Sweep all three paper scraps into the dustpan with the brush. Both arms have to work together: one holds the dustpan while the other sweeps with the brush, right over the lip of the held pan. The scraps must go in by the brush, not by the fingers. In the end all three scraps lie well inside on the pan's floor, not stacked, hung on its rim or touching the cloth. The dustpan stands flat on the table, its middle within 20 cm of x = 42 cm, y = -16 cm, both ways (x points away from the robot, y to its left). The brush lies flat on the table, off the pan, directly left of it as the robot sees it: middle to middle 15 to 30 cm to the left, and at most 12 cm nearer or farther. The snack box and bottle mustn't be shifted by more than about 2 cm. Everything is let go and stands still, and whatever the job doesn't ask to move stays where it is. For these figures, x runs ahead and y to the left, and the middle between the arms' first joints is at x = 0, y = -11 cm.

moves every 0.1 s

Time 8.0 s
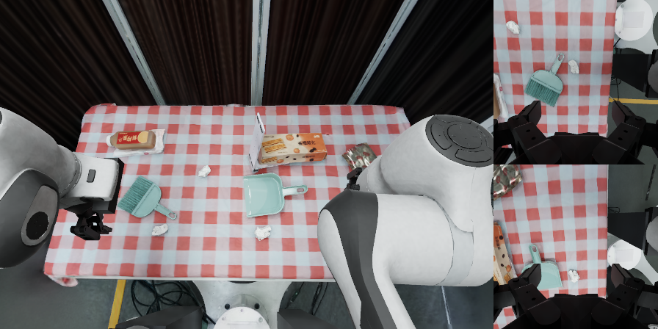C568 R557649280499600498494498400085e553564163 L432650284502600499500499400085e428563167

R497512508500499503483 L501513504501503504460
R494525516500498506483 L502525507502506508460
R492533519500498507485 L502533509502508510460
R489542523498497509500 L502542510502509512474
R488547525497496511500 L501547511502509513489
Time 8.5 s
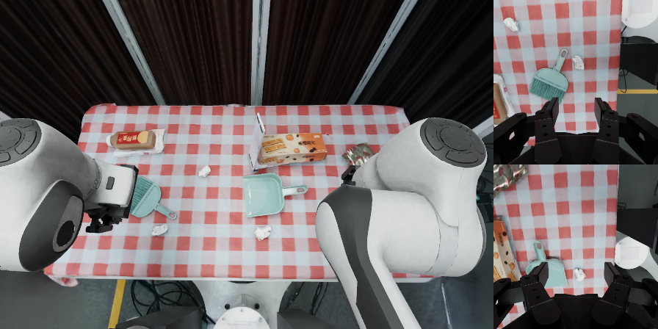C568 R556655285494600501495500400068e554561168 L433657287493600503492502400044e429562170

R487544524497496511500 L501544511502508512500
R488545525498497511500 L501545512502508512500
R488545526498497511500 L501545513502509513500
R488540524498497510500 L501542512502508512500
R488541525498496510500 L500544512502508512500
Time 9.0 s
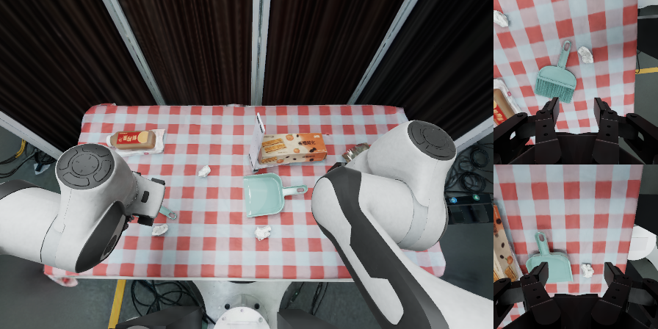C568 R553670293482598500499499400068e557556186 L434671291479597509480504402043e432559179

R488541528499496510500 L499546512502508512500
R489538528499497509500 L498543511502507511500
R490541529499497509500 L500545511501507511500
R490543529498496509500 L501546512501508511500
R491541528499496508500 L502543512501507510500
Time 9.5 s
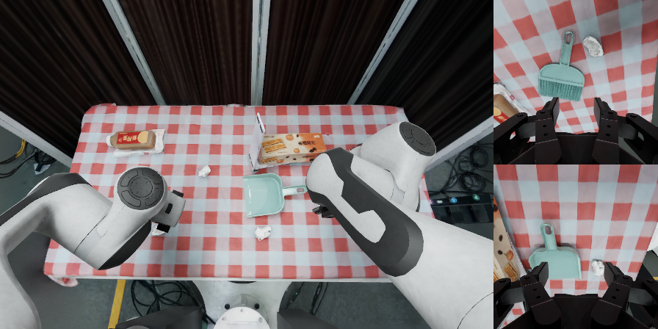C568 R548683301471596499502500400068e557556204 L434685294464592516468504405043e437556194

R492543529499497508500 L503545512501508509500
R492543529499497508500 L504544514501508508500
R493541528499497507500 L505542515501507507500
R496531522499497505500 L506533513500504504500
R496528520499498504500 L507529512500503503500
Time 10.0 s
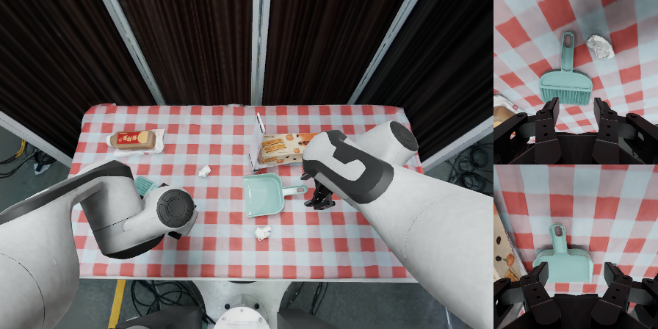C568 R546695308463593497505499400068e555559223 L435697297455586523458502409043e437556211

R496523517500498504500 L504525511500503503500
R495520515500498504500 L501522510501503504500
R495519513500498504500 L501520508500502504500
R495517512500498504500 L500519507500502503500
R495516510500499503500 L500517506500501503500
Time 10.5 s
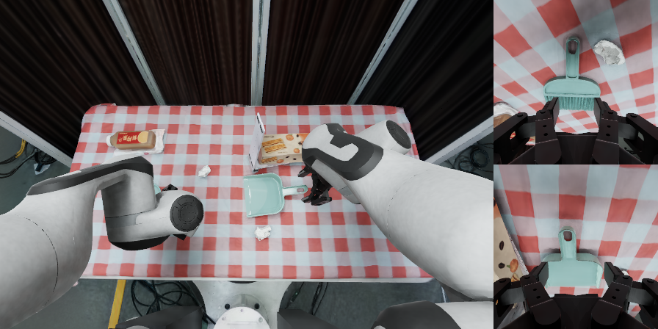C568 R545701313460591497507500400068e554562231 L436703299452584526454501411043e435557221

R495515509500499503500 L500516506500501503500
R495514509500499503500 L500515505
R494514509500498504500 L501515505500501503500
R495512507500498503500 L501513505
R495510506499499503500 L501511504
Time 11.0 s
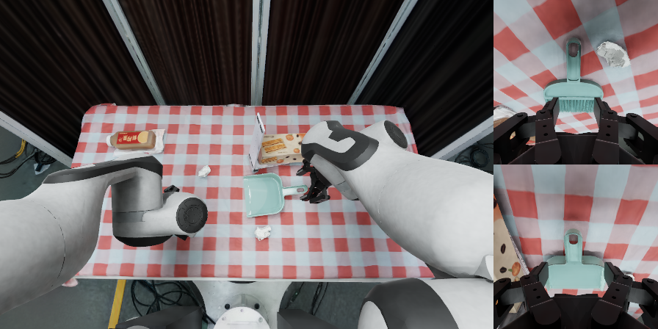C568 R545704315458591497507500400068e554563235 L436706300450582527453500412043e434559227

R496508504 L502509503
R496506503 L501507503
R496505503 L501506503
R496505502 L501505502
R497505502 L501505502
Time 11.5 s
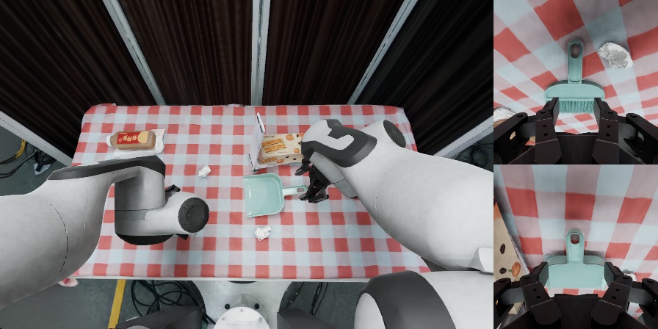C568 R544704315457590496507500400068e554564236 L436707301449582527453500412043e434559229

R499504501 L501505501
R500503501 L501503501
hold
hold
hold
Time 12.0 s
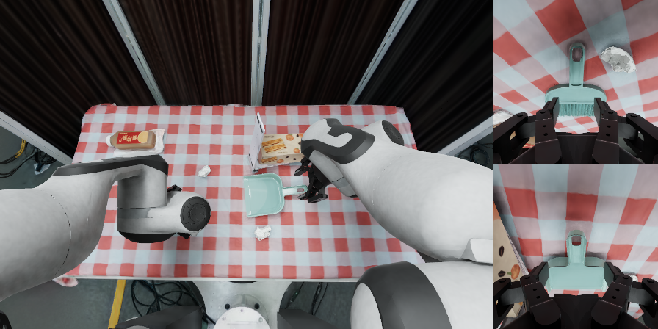C568 R544706316456590496508499400068e554565238 L436708301449582526453499412043e433560231

L499498499
L499498499
L499498499
L499498499
L499498499
L499498499
L499498499
R500511499 L497511500501501500500
R501524499 L496524501
R502533499 L496533500500501500500
R504539499 L497540498497500499500
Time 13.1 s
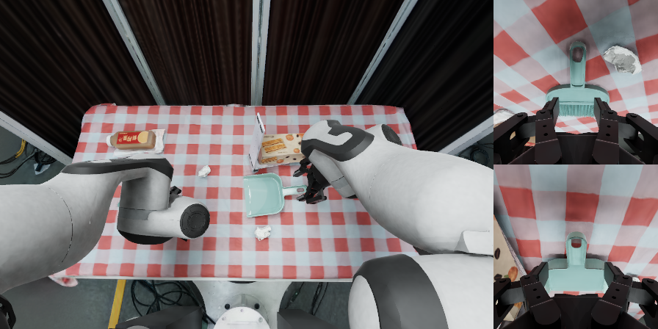C568 R543709315454589496508500400068e554566240 L435711302449580531451502413043e432561234

R504533501 L499535500496499498500
R504524503 L501526503497499498500
R503514506 L502517504
R503507506 L502510504
R502504506 L501506503
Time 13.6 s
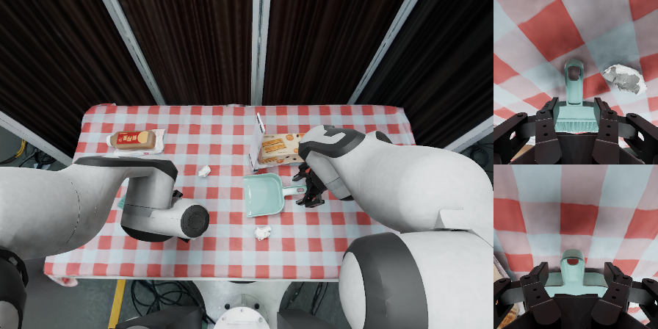C568 R543716315455589495508499400068e553569245 L435718301450582528451500413043e430565242

R502504505 L501505503
R502504504 L500505502
R502505503 L501505502
R502505503 L501505501
R502504502 L502504501
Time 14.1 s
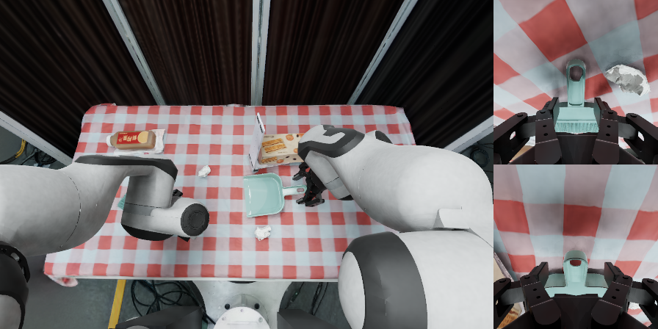C568 R544716315456590496508499400068e553569245 L435719302450582528451500413043e430565243

R501503501500501499460 L501502500500500500460
R501502501500500499460 L500501500500500500460
R500501500500500500460 L500499500500500500460
R499500500500500500460 L499498500500500500473
R500499500500500500463 L499498500500500500480
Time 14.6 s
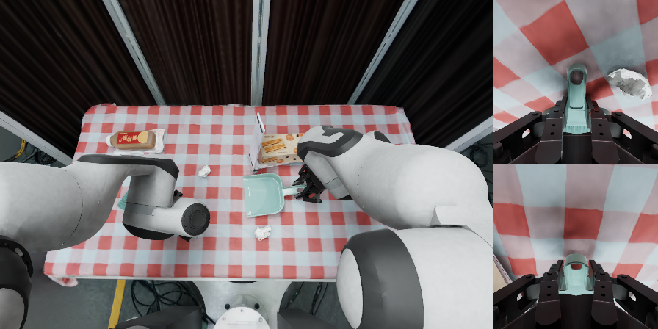C568 R544717316456590496508499400031e553570246 L435720302450582528451500413020e430566243

R500499500500500500469 L499498500500500500480
R500499500500500500469 L500498500500500500480
R500499500500500500469
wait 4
L500487499
L500476499
L500470499
R500498499 L500467497
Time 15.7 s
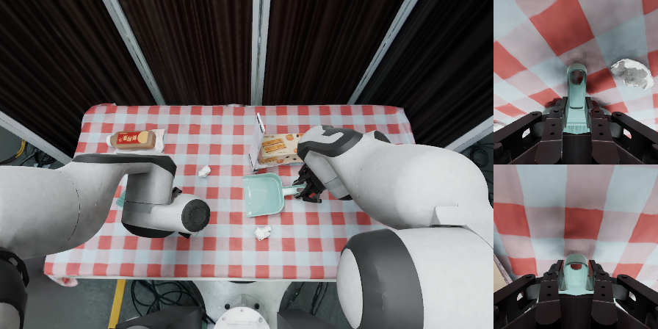C568 R544717316456590496508500400031e553570246 L435716304450582528452500412020e430564240

R498483499 L502469492498499495490
R497468498 L503473488497497491490
R497467498 L502481487497498491490
R495463494 L500480487497496488490
R495464490499500500490 L501480485495495484490
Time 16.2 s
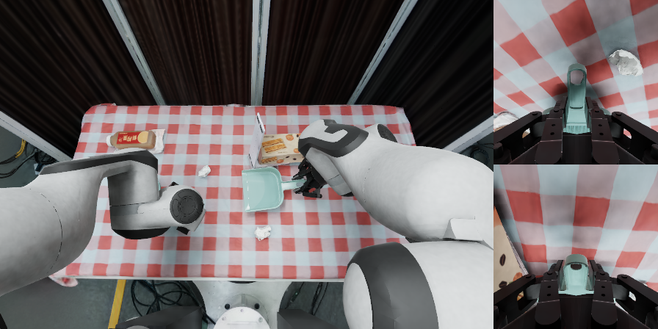C568 R543710318455589498507502400031e553567242 L438708303458587524455503411020e432560229

R488474483 L501477486494494481490
R482483478498501500490 L498474488496494480490
R471490472497501499490 L496472489497494480490
R462494470497502499490 L496472488497494480490
R456495470498502498490 L496474487498494480490
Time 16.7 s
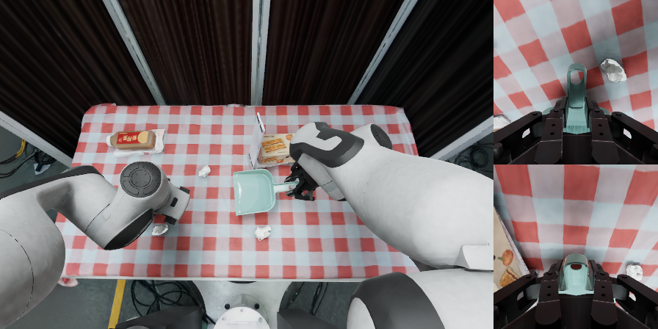C568 R534706314455589497508500400031e552564236 L439699301481597512465505407020e434556216

R453495471499503499490 L499475487498494480490
R464494476500503499490 L501481489499496485490
R466493476500503499490 L500482489498496485490
R466493476500504499490 L500482488497495483490
R475493480500504499490 L500487490497496487490
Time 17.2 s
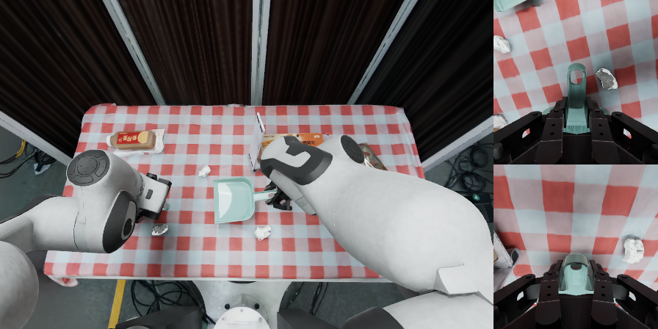C568 R519706307455589497506500400031e548563233 L438693299502600508473508404020e432555206

R471493478500503499490 L497485491497496485490
R467493477500503499490 L498483491496494483490
R475493481500503499490 L500486493497496485490
R471494479500503499490 L498484495498496484490
R467494477500504499490 L499484495497495482490
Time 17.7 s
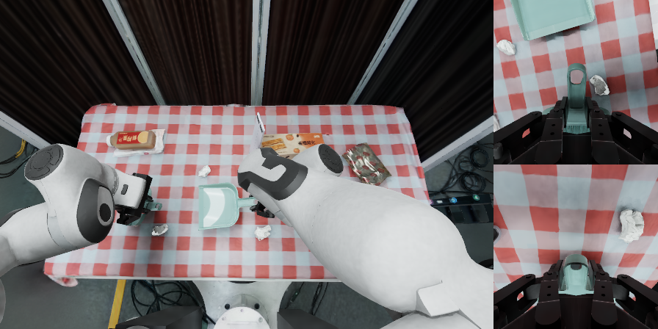C568 R508706303455589497505500400031e545562230 L436688296519598504481507402020e429555202

R472494479500504500490 L500486496498496484490
R468494477500503499490 L498485496498495483490
R467493477500503499490 L498485496497495481490
R476493481500503499490 L500487497498496484490
R477493482501503499490 L498488498498496484490
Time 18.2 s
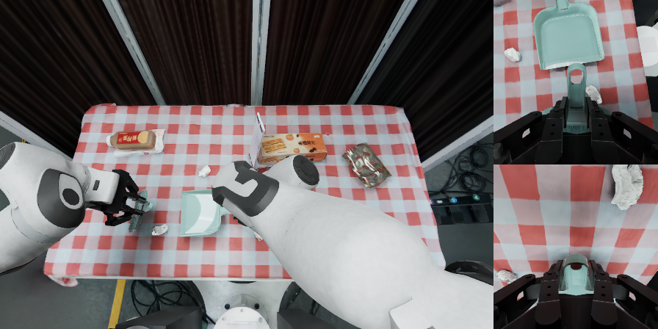C568 R495706297455589498503499400031e541562229 L434684294537593500489505401020e426555200

R480493483501503499490 L497489498498495483490
R487494486 L499491498499496486490
R490495487500502498490 L496493499499496486490
R494497489500502497490 L495494499498496486490
R496502491500503495490 L494495499498496486490
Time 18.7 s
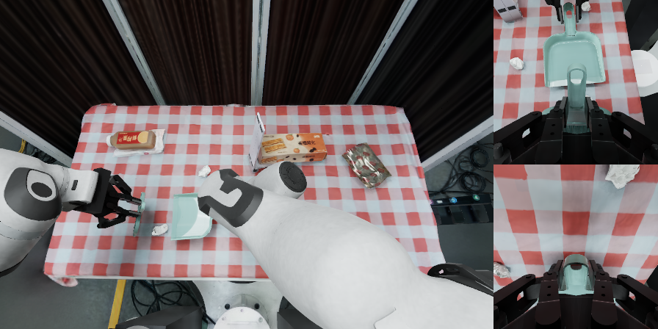C568 R489706295456590499502500400031e540562228 L433681292552585500495503400020e424555200

R497505492500502493490 L493497501498496487490
R497508492500501492490 L493500502499496489490
R499509493500500492490 L494502503499497492490
R499511494500500492490 L495502503499498493490
R500512495499500492490 L496502503499498493490
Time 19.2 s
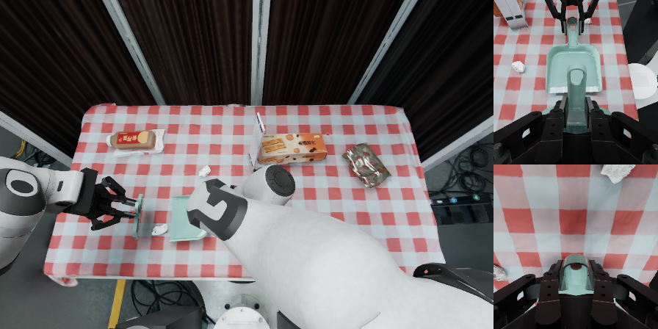C568 R487707293461592500501501400031e538562228 L431680291560580500499500400020e422555202

R500513495499500492490 L496501503500498492490
R499513496499500492490 L495501503500498492490
R500510497500501494490 L496502503500498494490
R500507499500501496490 L496502503500499496490
R501505500 L498502504501499497490
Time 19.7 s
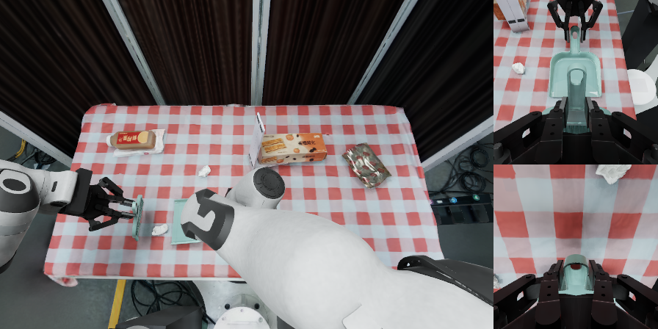C568 R487710292466594500501500400031e536563229 L430680291563577499500499400020e422555204

R502504501 L499501504501499497490
R501503501 L499501504501499497490
R501503501 L499501504501499497490
R501503500 L498502503
R501502500 L498502502
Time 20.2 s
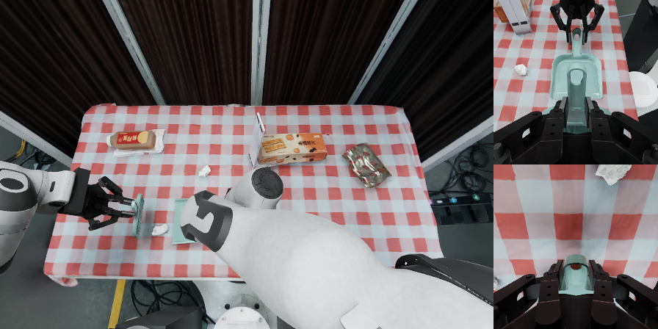C568 R487711292468595500500500400031e536563229 L429680292565576501501500400020e422555205

L500502501
hold
hold
hold
hold
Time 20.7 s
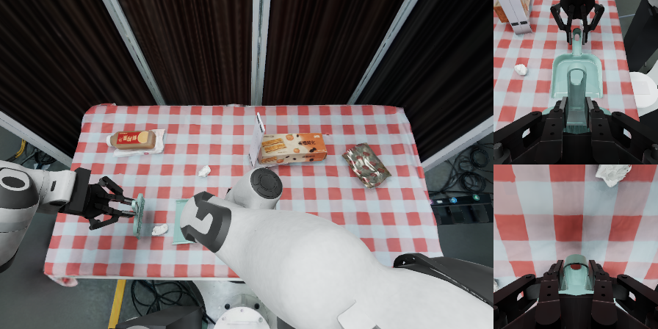C568 R487711292468595500500500400031e535563229 L430680292565576500501500400020e422556207

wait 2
R500504500 L500511500
R500508500 L500523500
R500509500 L502528499
R499510500500501500490 L502531498
R499508500 L508525498
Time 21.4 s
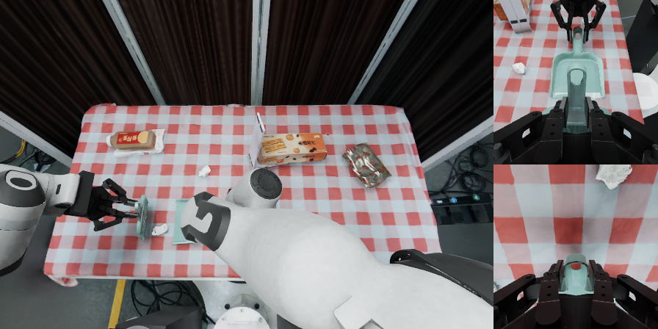C568 R488712292469595500500500400031e535564230 L430685292567574501501500400020e422556211

R498506500 L515518499
R497504500 L529511500500501504490
R497503499 L540506500501501506490
R497502499 L539504499501500507490
R497502499 L542501497500499507490
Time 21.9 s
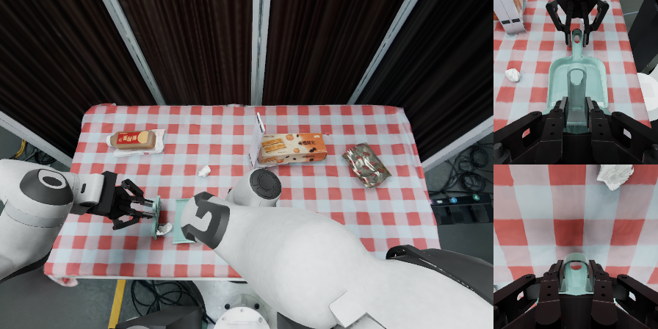C568 R488713293469595500499499400031e534565231 L441690293565576499499499400020e424556214

R497502499 L543497496500498508490
R498501499 L545494495501498507490
L546493495501498507490
L547493494502498506490
L547494494502497505490
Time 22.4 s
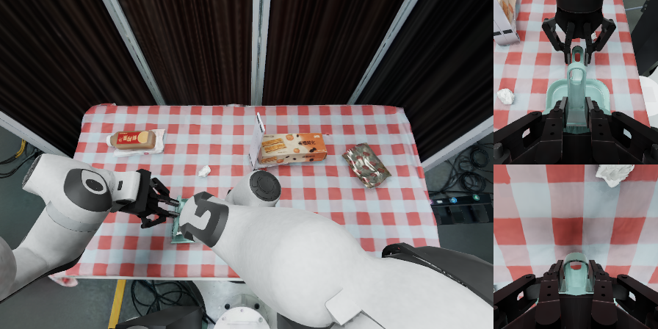C568 R487714292469595500499500400031e534565232 L458689294560580498499498400020e428556211

R501500500500499501490 L540494495502498504490
R501500500500499502490 L532494495502498504490
R503501500500500507490 L518491496501498503490
R504502500500500511490 L507489497502497502490
R504502501499500510490 L494485497502497502490
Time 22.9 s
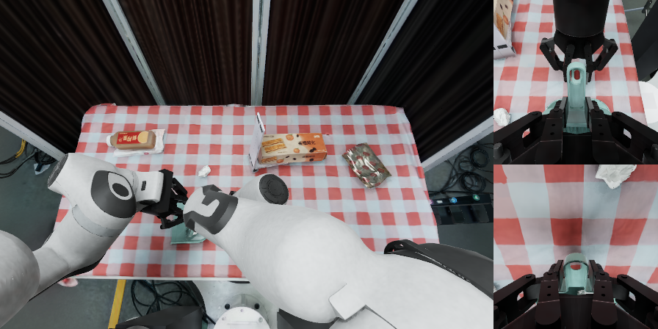C568 R488714292463593501499501400031e535565233 L468688293559581498498498400020e429555209

R503501502499500507490 L484482497502497502490
R500500501498500504490 L470479496502498501490
R497499499 L458476493
R496498498 L462480491
R497492498 L471484492
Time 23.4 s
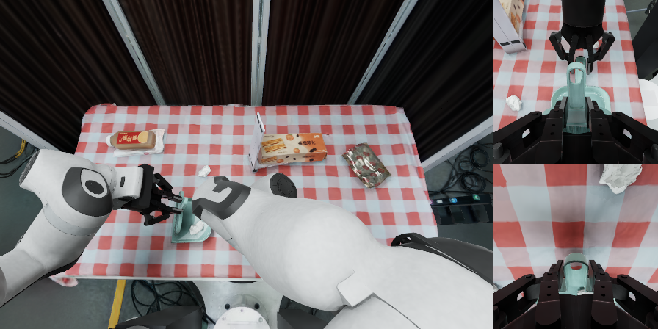C568 R488715292459591500499500400031e536565234 L458682295559580501501500400020e427555205

R500486499 L482488493500501501490
R503473501500501503490 L492493499499504501490
R506460502500502504490 L497496506499506501490
R518462507500507503490 L500497521499510500490
R530469511500511501490 L501500533499514500490
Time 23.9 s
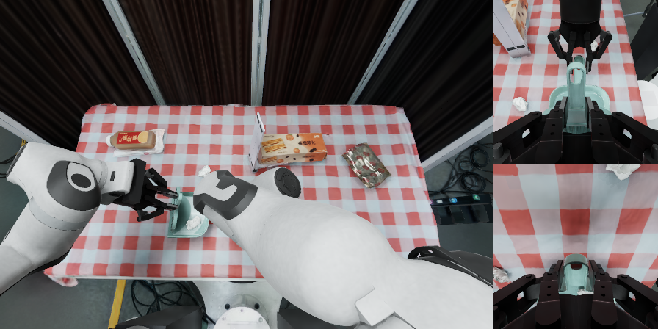C568 R488708296455589503496501400031e538563231 L457678297562579499497501400020e427555205

R541480513499515500490 L501505543498516500490
R546488515498518499490 L501510549498517501490
R543493514498517499490 L501512546497516501490
R540494516498518500490 L501512547497517502490
R537493517499519500490 L502510545498517502490
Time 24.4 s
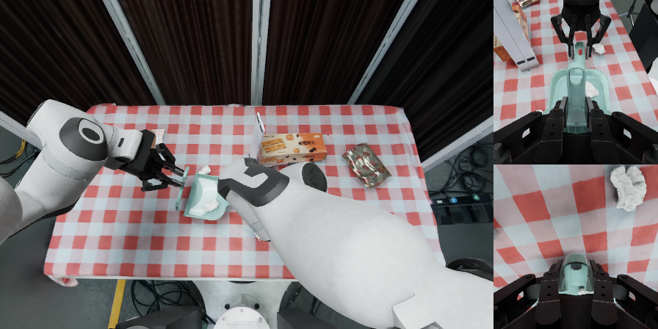C568 R502706303456589510477500403031e543562229 L460678313564576488480501402020e429558225

R534493517499519500490 L501508543499516502490
R525493512500514499490 L500506531499512502490
R518494509500511499490 L499505526499511503490
R513495508499510499490 L498504521499511503490
R510495507499508499490 L497502517499509503490
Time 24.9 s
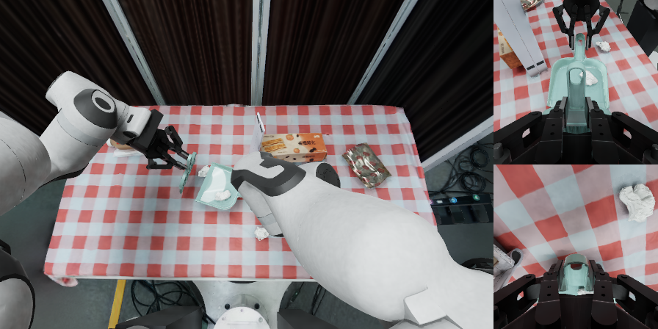C568 R509706307459590516464500407031e544562230 L462679325564574480468501405020e431564240

R508500506498507496490 L497502515499508503490
R506505505498505494490 L496503512499507504490
R505508504497504493490 L495503509500506504490
R503509502497502493490 L494502505500505504490
R501510502497502493490 L494502503500505504490
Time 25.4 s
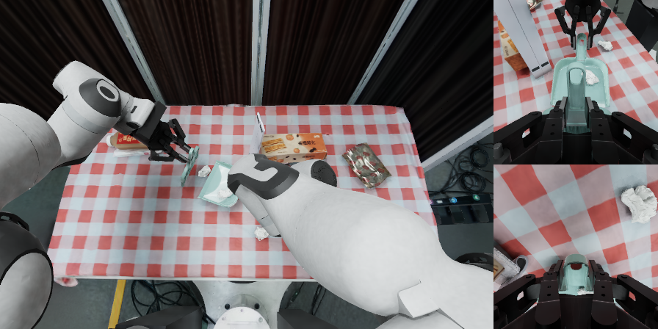C568 R510707308463592515460499408031e543563231 L463680330564573477464502407020e432567245

R501510503498502493490 L494501502499505504490
R502511504498502492490 L494501503499505504490
R502510504498501492490 L494501503499505504490
R503508504498501494490 L493502503500504505490
R503504504499502496490 L493502501500503505490
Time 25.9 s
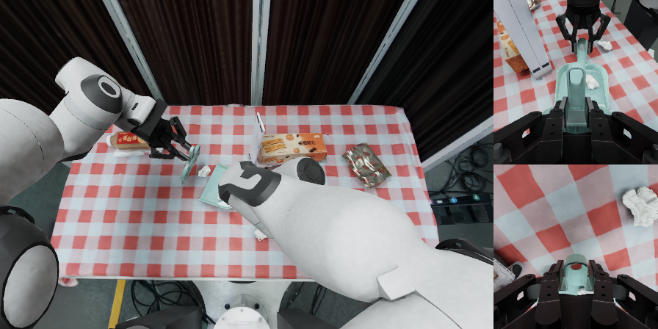C568 R510711309469594513460499408031e541564234 L463680331564573475462501407020e432568246

R504502504500502497490 L493502499500503505490
R505500503500502497490 L493501498500503505490
R504500503500501497490 L493501498500503504490
R504499502 L495500499500502504490
R503500502 L497500500
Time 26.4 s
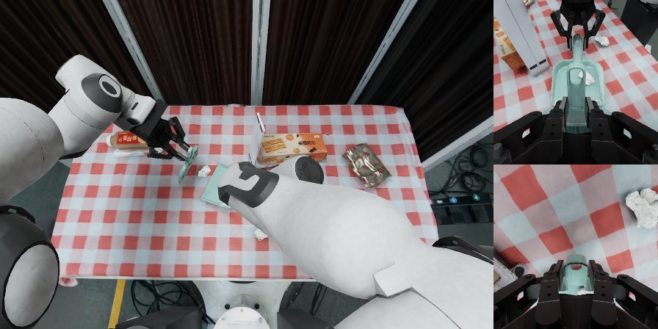C568 R510711309470595513459500409031e541564234 L462680331561575474460501408020e432568247

R501500500
hold
hold
hold
hold
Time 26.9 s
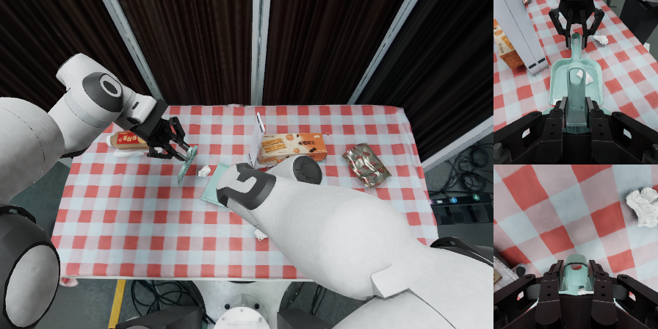C568 R510711310471595513459500409031e540564234 L462680331560576473459500409020e432568247

hold
hold
hold
R501503499 L500511500
R501507499499500498490 L501523500
R501508499 L502528499
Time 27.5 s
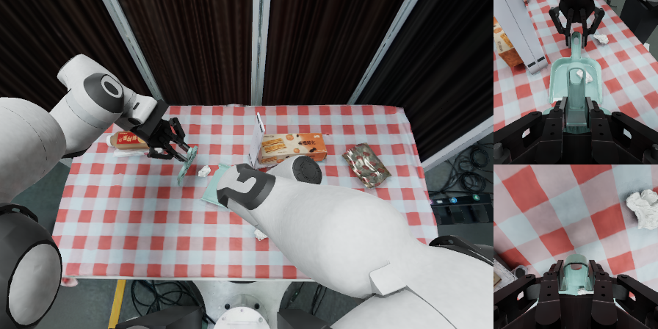C568 R511712309472595513459500409031e540565235 L461682331559576473460499408020e432568247

R500508500 L503531499
R499506500 L509524497
R499505501 L514517496
R498503501 L527509491503500499490
R498503501 L538504487504500500490
